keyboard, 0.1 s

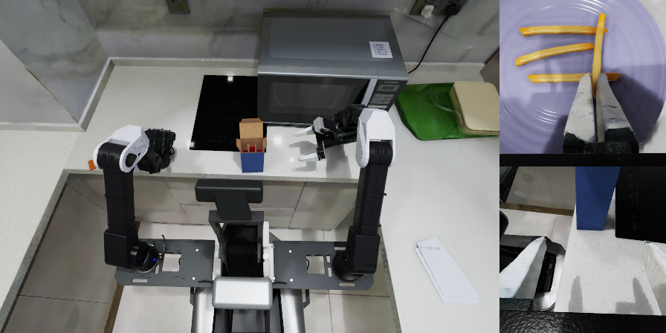R 156 761 511, -94 35 -2, -3 0 100, 97. L -380 868 573, -39 65 65, 86 0 51, 7. Camera 888, -2 87 49, 100 2 0

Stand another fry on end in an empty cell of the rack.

L> r7 w2 i1 x6
